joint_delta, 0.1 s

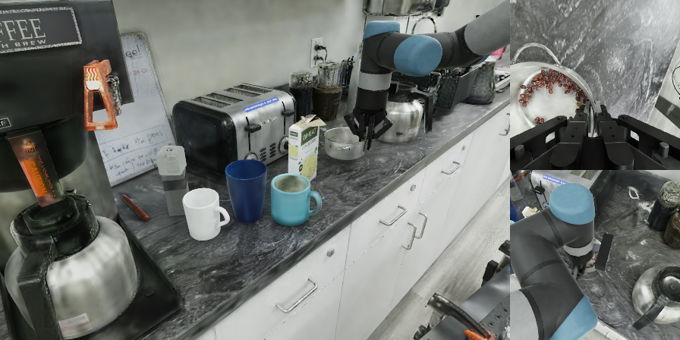R joints -196 -74 107 -123 -90 49, 560 -22 63, -1 1 -100, -91 -42 1, 5. Camera 37 636 438, 75 -44 -49, -52 -85 -3

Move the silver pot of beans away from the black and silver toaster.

R499497498501501499496
